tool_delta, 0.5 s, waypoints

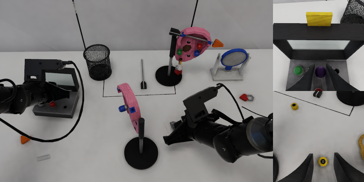R 116 585 346, -33 70 63, 88 0 47, 31. L -263 546 442, 7 71 70, 99 1 -10, 15. Camera 623, -1 78 62, 100 1 0

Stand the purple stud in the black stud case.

R483499521500500500499 L504498504500501499485
